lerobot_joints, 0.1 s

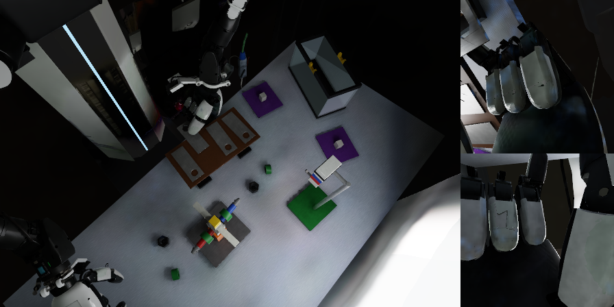R joints -68 -43 47 66 55 -61, 411 -292 74, 35 69 -63, -89 45 0, 42, tips 39 101 69, 40 35 74, 23 74 8, 39 72 -5, 53 72 -17. L joints 72 -49 24 -86 -21 2, 196 108 81, 74 -64 -20, -16 13 -98, 19, tips 31 -95 70, 31 -50 72, 19 -74 9, 32 -73 -5, 47 -73 -20. Camera 541 -50 857, -27 23 -93, 65 76 0
{"right_j1.pos": -67.9, "right_j2.pos": -42.9, "right_j3.pos": 47.1, "right_j4.pos": 65.9, "right_j5.pos": 54.8, "right_j6.pos": -61.1, "right_grip.pos": 44, "right_thumb_x.pos": 39.0, "right_thumb_y.pos": 101.1, "right_thumb_z.pos": 68.6, "right_index_x.pos": 39.8, "right_index_y.pos": 35.0, "right_index_z.pos": 74.5, "right_middle_x.pos": 23.4, "right_middle_y.pos": 73.8, "right_middle_z.pos": 8.2, "right_ring_x.pos": 38.6, "right_ring_y.pos": 71.8, "right_ring_z.pos": -4.9, "right_little_x.pos": 52.8, "right_little_y.pos": 72.4, "right_little_z.pos": -16.7, "left_j1.pos": 72.3, "left_j2.pos": -49.1, "left_j3.pos": 24.0, "left_j4.pos": -86.0, "left_j5.pos": -20.8, "left_j6.pos": 2.2, "left_grip.pos": 20, "left_thumb_x.pos": 31.1, "left_thumb_y.pos": -94.8, "left_thumb_z.pos": 70.0, "left_index_x.pos": 31.0, "left_index_y.pos": -49.7, "left_index_z.pos": 72.5, "left_middle_x.pos": 19.4, "left_middle_y.pos": -73.8, "left_middle_z.pos": 8.8, "left_ring_x.pos": 32.0, "left_ring_y.pos": -72.8, "left_ring_z.pos": -4.8, "left_little_x.pos": 47.3, "left_little_y.pos": -72.7, "left_little_z.pos": -19.9}

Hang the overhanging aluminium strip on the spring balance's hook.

{"right_j1.pos": -67.9, "right_j2.pos": -42.9, "right_j3.pos": 47.1, "right_j4.pos": 65.9, "right_j5.pos": 54.8, "right_j6.pos": -61.1, "right_grip.pos": 50, "right_thumb_x.pos": 39.1, "right_thumb_y.pos": 100.4, "right_thumb_z.pos": 68.5, "right_index_x.pos": 39.9, "right_index_y.pos": 35.9, "right_index_z.pos": 74.3, "right_middle_x.pos": 23.4, "right_middle_y.pos": 73.8, "right_middle_z.pos": 8.2, "right_ring_x.pos": 38.6, "right_ring_y.pos": 71.8, "right_ring_z.pos": -4.9, "right_little_x.pos": 52.8, "right_little_y.pos": 72.4, "right_little_z.pos": -16.7, "left_j1.pos": 72.5, "left_j2.pos": -49.2, "left_j3.pos": 23.9, "left_j4.pos": -85.7, "left_j5.pos": -20.8, "left_j6.pos": 2.4, "left_grip.pos": 0, "left_thumb_x.pos": 31.8, "left_thumb_y.pos": -87.3, "left_thumb_z.pos": 67.2, "left_index_x.pos": 30.6, "left_index_y.pos": -57.6, "left_index_z.pos": 69.1, "left_middle_x.pos": 19.4, "left_middle_y.pos": -73.8, "left_middle_z.pos": 8.8, "left_ring_x.pos": 32.0, "left_ring_y.pos": -72.8, "left_ring_z.pos": -4.7, "left_little_x.pos": 47.3, "left_little_y.pos": -72.7, "left_little_z.pos": -19.9}
